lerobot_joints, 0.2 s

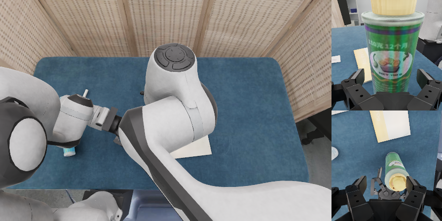R joints 36 -15 4 -137 9 125 77, 349 69 290, -2 14 -99, -100 -4 2, 66. L joints 11 15 4 -150 -62 102 121, 319 129 114, -15 -93 -34, -99 16 0, 85. Camera 170 14 861, 34 4 -94, 15 -99 2
{"right_j1.pos": 36.4, "right_j2.pos": -15.0, "right_j3.pos": 3.6, "right_j4.pos": -136.8, "right_j5.pos": 9.4, "right_j6.pos": 125.4, "right_j7.pos": 77.1, "right_grip.pos": 77, "left_j1.pos": 10.9, "left_j2.pos": 14.9, "left_j3.pos": 4.0, "left_j4.pos": -149.6, "left_j5.pos": -62.3, "left_j6.pos": 102.3, "left_j7.pos": 121.1, "left_grip.pos": 100}

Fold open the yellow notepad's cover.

{"right_j1.pos": 35.1, "right_j2.pos": -15.2, "right_j3.pos": -3.4, "right_j4.pos": -139.7, "right_j5.pos": 16.9, "right_j6.pos": 128.6, "right_j7.pos": 61.9, "right_grip.pos": 78, "left_j1.pos": 14.3, "left_j2.pos": 13.9, "left_j3.pos": 7.4, "left_j4.pos": -146.8, "left_j5.pos": -55.9, "left_j6.pos": 98.0, "left_j7.pos": 119.2, "left_grip.pos": 100}
